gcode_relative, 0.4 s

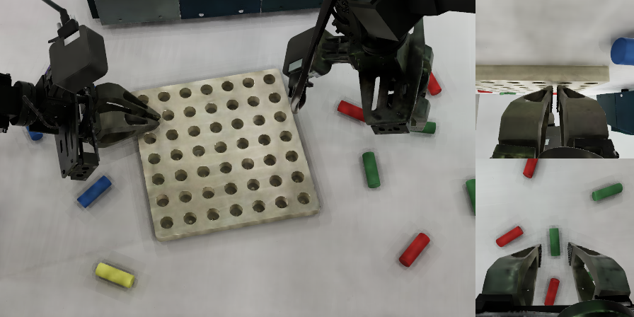R 364 -194 42, -7 -42 -91, -98 20 -2, 31. L 357 109 28, 16 -81 -57, 98 21 -1, 3. Camera -1 5 702, 42 0 -91, 0 -100 0

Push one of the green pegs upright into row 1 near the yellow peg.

T1 G91 G1 X-0.2 Y-0.5 Z-0.8 A0.0 B0.0 C0.0 S31.1
T2 G91 G1 X0.8 Y-0.6 Z-6.7 A0.0 B0.0 C0.0 S1.8
